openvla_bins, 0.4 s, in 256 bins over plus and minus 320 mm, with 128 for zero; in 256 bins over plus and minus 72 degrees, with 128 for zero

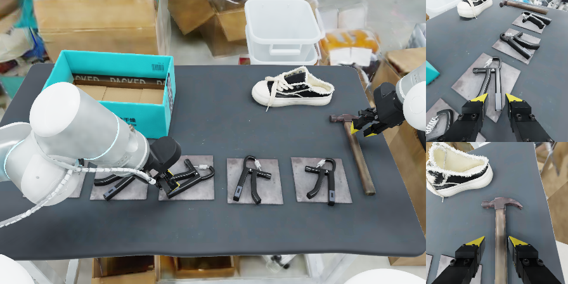R 434 -30 1065, -31 40 86, 95 19 25, 43. L -108 104 932, 35 38 85, 54 66 -52, 32. Camera 849, 2 -63 -77

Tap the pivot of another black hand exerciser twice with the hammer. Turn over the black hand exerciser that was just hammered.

128 128 128 128 128 128 127 128 128 128 128 128 128 97
